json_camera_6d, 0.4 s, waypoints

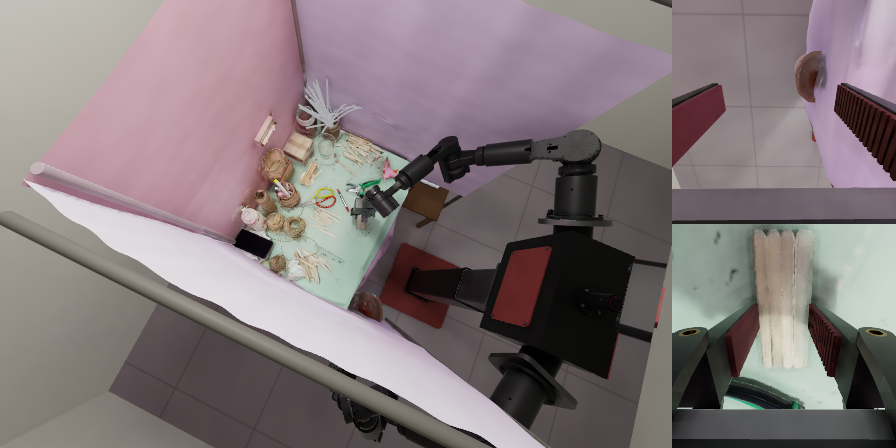R 119 -36 1249, -1 20 98, -100 -4 -1, 42. L 24 509 973, 0 21 98, 40 -89 19, 86. Camera 1232, 1 -19 -98
{"right": {"position": [0.119, -0.036, 1.249], "rotation": [-0.036, 0.979, -0.201, -0.999, -0.039, -0.007], "gripper": 0.042}, "left": {"position": [0.024, 0.509, 0.973], "rotation": [-0.915, -0.396, 0.081, 0.404, -0.895, 0.190], "gripper": 0.086}}

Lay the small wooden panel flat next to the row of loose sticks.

{"right": {"position": [0.117, -0.035, 1.232], "rotation": [-0.075, 0.977, -0.199, -0.997, -0.079, -0.011], "gripper": 0.031}, "left": {"position": [0.024, 0.507, 0.972], "rotation": [-0.914, -0.398, 0.081, 0.406, -0.894, 0.189], "gripper": 0.086}}
